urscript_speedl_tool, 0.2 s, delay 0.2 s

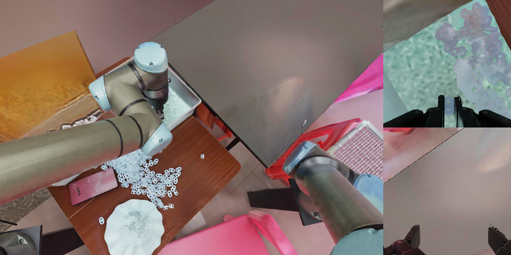R 514 325 389, -7 88 47, -99 0 -14, 88. L -63 718 313, 0 100 0, -20 0 98, 14. Camera 793, 8 94 33, 100 -8 0

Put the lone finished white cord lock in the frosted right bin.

speedl(in_tool([0.000, 0.000, 0.000, 0.00, 0.00, 0.00]), a=5) # right
rq_move(0) # right
speedl(in_tool([0.000, 0.001, 0.002, 0.00, 0.00, 0.00]), a=5) # left
rq_move(255) # left
